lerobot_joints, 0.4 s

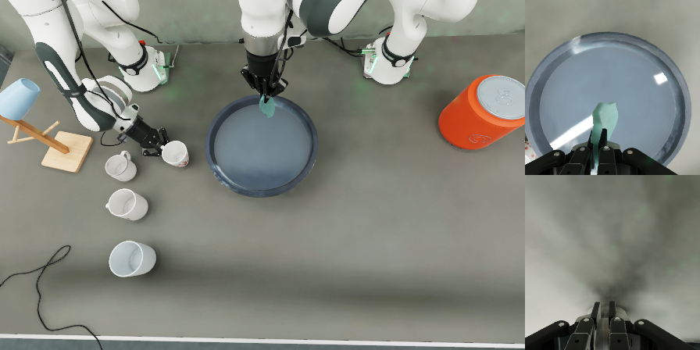R joints 7 10 6 -157 117 149 18, 375 -367 22, 30 56 -77, -88 47 0, 13. L joints -32 9 -27 -102 8 112 150, 346 16 319, 7 -1 -100, 51 86 3, 7. Camera 799 40 936, -34 -5 -94, 0 100 -5
{"right_j1.pos": 6.6, "right_j2.pos": 10.2, "right_j3.pos": 5.7, "right_j4.pos": -156.6, "right_j5.pos": 117.0, "right_j6.pos": 148.6, "right_j7.pos": 17.9, "right_grip.pos": 15, "left_j1.pos": -31.5, "left_j2.pos": 8.8, "left_j3.pos": -27.4, "left_j4.pos": -102.1, "left_j5.pos": 8.0, "left_j6.pos": 112.4, "left_j7.pos": 149.9, "left_grip.pos": 8}

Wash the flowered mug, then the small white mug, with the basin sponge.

{"right_j1.pos": 6.6, "right_j2.pos": 10.1, "right_j3.pos": 5.5, "right_j4.pos": -157.1, "right_j5.pos": 116.6, "right_j6.pos": 148.9, "right_j7.pos": 17.9, "right_grip.pos": 6, "left_j1.pos": -31.5, "left_j2.pos": 8.8, "left_j3.pos": -27.4, "left_j4.pos": -102.1, "left_j5.pos": 8.0, "left_j6.pos": 112.4, "left_j7.pos": 149.9, "left_grip.pos": 0}
